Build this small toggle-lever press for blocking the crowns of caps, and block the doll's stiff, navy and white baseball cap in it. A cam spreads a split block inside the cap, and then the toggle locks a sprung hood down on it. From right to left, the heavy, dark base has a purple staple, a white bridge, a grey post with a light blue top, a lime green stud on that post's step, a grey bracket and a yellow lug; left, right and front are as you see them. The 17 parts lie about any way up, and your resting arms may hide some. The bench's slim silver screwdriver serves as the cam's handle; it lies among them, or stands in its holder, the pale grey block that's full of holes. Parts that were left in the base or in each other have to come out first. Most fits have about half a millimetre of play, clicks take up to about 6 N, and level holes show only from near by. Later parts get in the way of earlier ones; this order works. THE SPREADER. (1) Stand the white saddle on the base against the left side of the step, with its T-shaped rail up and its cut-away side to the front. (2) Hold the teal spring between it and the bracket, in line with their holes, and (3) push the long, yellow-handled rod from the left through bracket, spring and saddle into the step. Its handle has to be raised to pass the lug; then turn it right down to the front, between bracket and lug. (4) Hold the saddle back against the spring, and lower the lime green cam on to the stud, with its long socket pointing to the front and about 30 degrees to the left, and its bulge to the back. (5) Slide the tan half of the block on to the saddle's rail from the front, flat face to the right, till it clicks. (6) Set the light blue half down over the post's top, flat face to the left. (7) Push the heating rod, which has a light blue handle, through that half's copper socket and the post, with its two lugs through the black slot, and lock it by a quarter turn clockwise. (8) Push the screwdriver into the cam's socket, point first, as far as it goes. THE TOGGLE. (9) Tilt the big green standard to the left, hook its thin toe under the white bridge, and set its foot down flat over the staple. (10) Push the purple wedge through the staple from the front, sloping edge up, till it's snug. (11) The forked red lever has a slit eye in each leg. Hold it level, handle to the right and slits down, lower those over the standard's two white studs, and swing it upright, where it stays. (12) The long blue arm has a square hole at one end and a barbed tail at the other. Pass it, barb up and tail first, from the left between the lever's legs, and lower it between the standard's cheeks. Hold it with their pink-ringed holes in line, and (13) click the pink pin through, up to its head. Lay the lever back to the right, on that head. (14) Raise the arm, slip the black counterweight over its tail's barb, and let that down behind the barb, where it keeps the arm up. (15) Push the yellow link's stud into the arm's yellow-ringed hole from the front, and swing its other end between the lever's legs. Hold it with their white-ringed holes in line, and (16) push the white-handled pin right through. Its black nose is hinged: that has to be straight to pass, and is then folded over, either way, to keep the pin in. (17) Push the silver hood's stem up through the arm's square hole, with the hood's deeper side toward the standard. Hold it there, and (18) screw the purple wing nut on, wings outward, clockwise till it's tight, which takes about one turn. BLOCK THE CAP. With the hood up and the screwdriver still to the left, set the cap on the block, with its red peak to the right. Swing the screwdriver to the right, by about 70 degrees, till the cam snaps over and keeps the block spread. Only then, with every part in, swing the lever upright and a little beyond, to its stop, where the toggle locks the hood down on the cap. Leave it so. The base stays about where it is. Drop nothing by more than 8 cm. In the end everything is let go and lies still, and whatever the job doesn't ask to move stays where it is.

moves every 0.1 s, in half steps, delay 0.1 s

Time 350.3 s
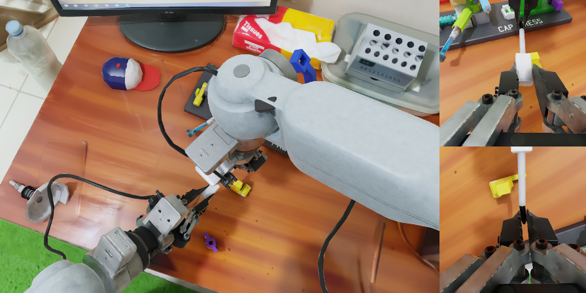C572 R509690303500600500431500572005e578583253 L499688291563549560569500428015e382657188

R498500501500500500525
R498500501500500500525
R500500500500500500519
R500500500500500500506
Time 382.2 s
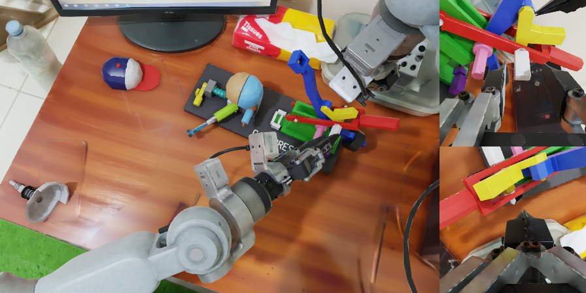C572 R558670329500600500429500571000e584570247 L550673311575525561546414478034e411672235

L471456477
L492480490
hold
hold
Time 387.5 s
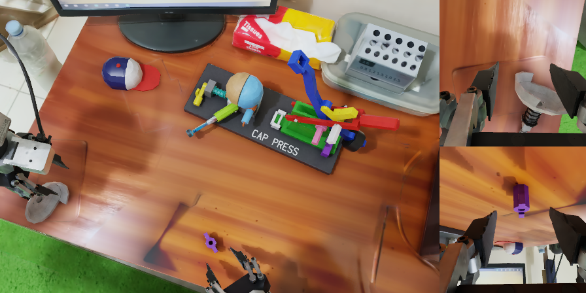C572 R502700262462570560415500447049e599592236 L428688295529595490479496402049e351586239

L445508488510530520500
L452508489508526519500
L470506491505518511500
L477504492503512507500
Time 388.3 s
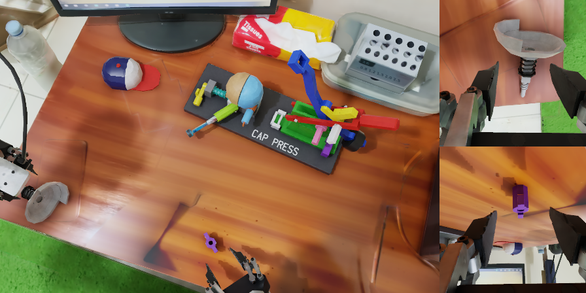C572 R501700262462570560415500447049e599592236 L412690293509599495455499411049e350580236

L487504495502506504500
L485504495502506504500
L487504495502506504500
L489504494
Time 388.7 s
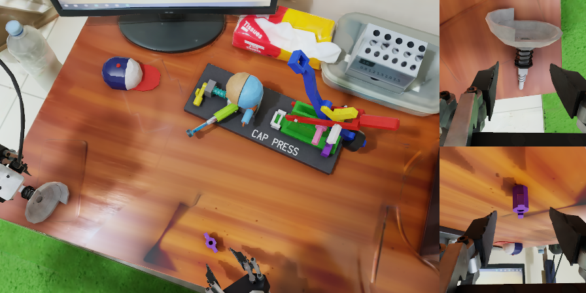C572 R501700262462570560415500447049e599592236 L409691293506600496452500412049e350578235

L496502495e503488503
L498502496
hold
hold
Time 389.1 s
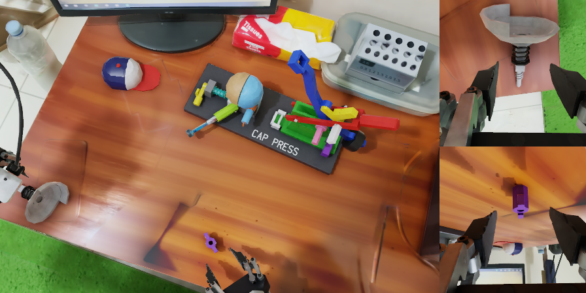C572 R501700262462570560415500447049e599592236 L408691293505600496451499413049e351576235

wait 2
R493516514
R486528523
R486526525
R489520520
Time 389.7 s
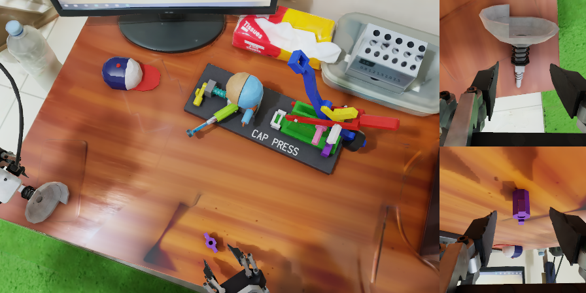C572 R500705265462570560415500447049e597595238 L408691293505600496451499413049e351576235

R490518517
R490516517
R491512515
R494508511
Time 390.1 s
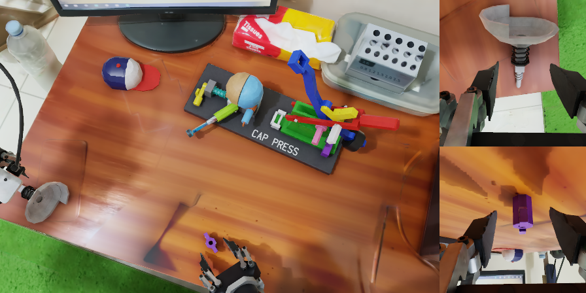C572 R498708268462570560415500447049e595598240 L408691292505600496451499413049e351576235

R493508509
R493508509
R493508509
R495508509
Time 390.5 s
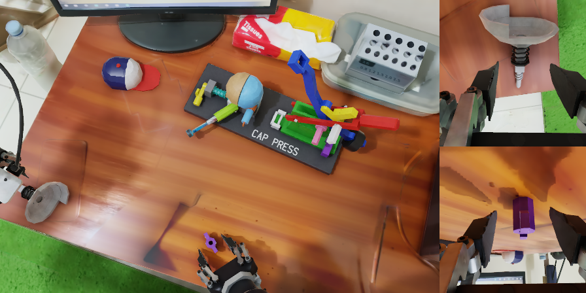C572 R497710269462570560415500447049e594599241 L408691292505600496451499413049e351576235

R496504506
hold
hold
hold
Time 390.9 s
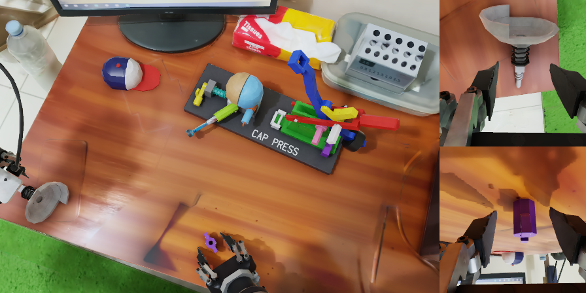C572 R497710270462570560415500447049e593600241 L408691292505600496451499413049e351576235

R498498501501500502460
R500500500501500502460
R500500500500500500460
R502500499500502500478
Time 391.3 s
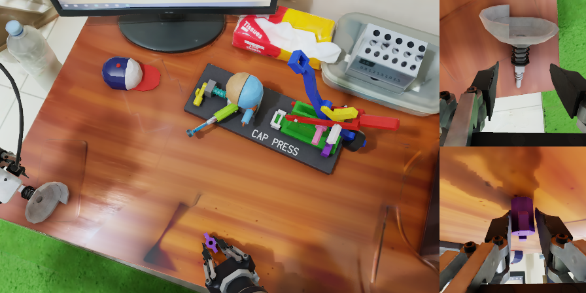C572 R496710270462570560415500447019e593600241 L408691292505600496451499413049e351576235

R502500499500500500482
R499500498500500500482
R502500499500500500482
R502500499
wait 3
L500500500499500503500
L501500502
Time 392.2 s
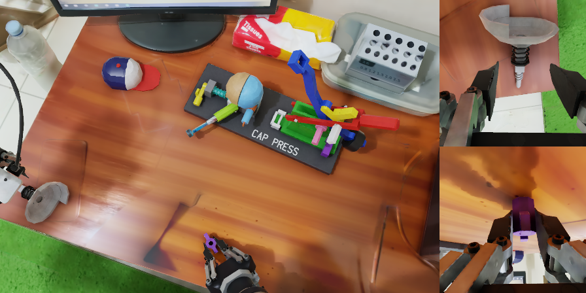C572 R496710270462570561415500447019e593600241 L408691292505600496451499413049e351577235

L504524500
L499544498
L500552496
L499542498
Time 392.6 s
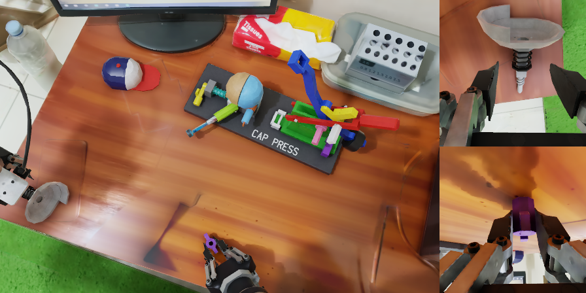C572 R496710270462570561415500447019e593600241 L409696293505600496450499413049e351580237

L499528498
L497524499
L498524501
L499522498
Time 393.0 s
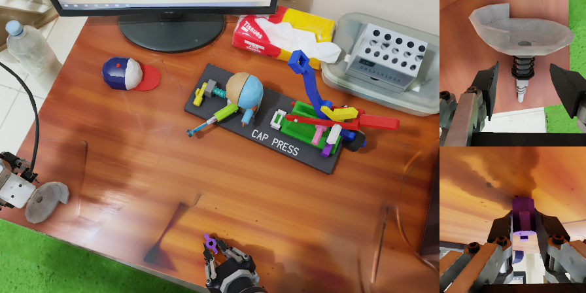C572 R496710270462570561415500447019e593600241 L409702292505600496450499413049e351584238

L499518498
L497512499
L498512501
L498514501
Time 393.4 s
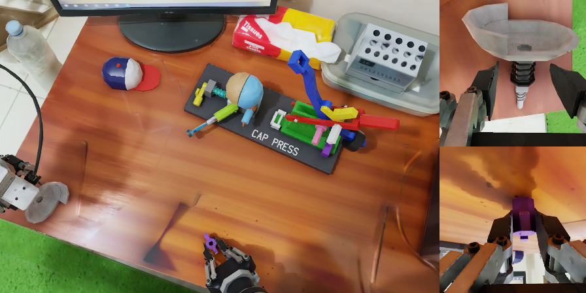C572 R496710270462570561415500447019e593600241 L409705292505600496450499413049e351586239

L501518497
L499512498
L500506500
hold
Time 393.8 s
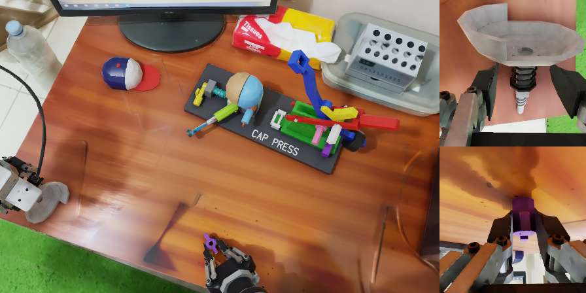C572 R496710270462570561415500447019e593600241 L409707292505600496450499413049e351587240

hold
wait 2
L498500501501500502460
L498500501501500502460
L502500499500500500460
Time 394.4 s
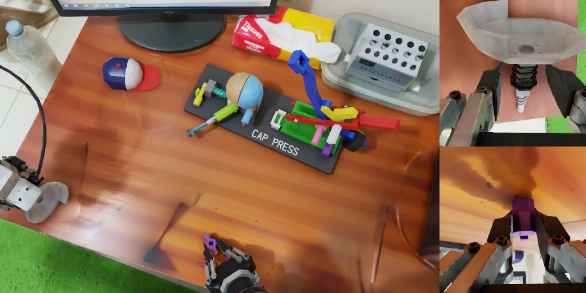C572 R496710270462570561415500447019e593600241 L409707292504600496451498413024e351587240

L502500499500500500476
L502500499500500500476
L502500499500500500476
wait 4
R501470502 L499468503
R501440502 L500436506
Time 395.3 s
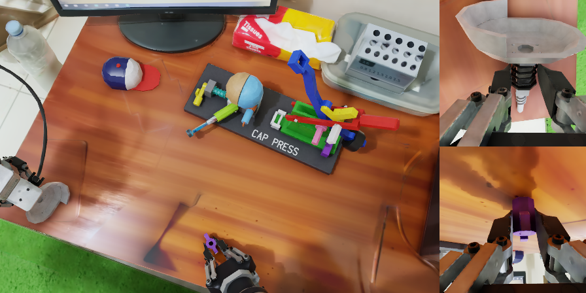C572 R497709270462571560415500447019e595597239 L409706291504600495451497413024e351587240

R517416525505502511490 L503418540506510504490
R535412544506506521490 L511420563511518506490
R550428553508510520490 L519438563515520505490
R543440547507508517490e554464422 L520456550513520505490
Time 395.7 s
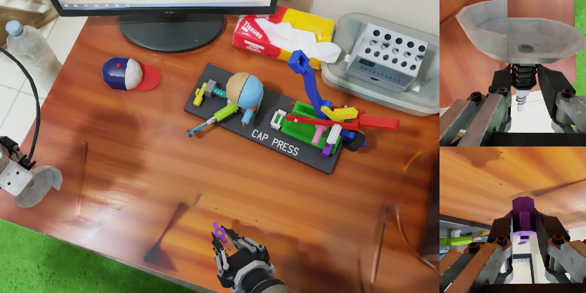C572 R503694277457564564414492450019e603587230 L410691301499600501443501418024e351587239

R541448542504506516490e546474423 L522466538513522505490
R526464531505506511490 L517478525509514501490
R526464532506506508490 L520480522508514503490
R530454535505504511490 L525476529511518506490
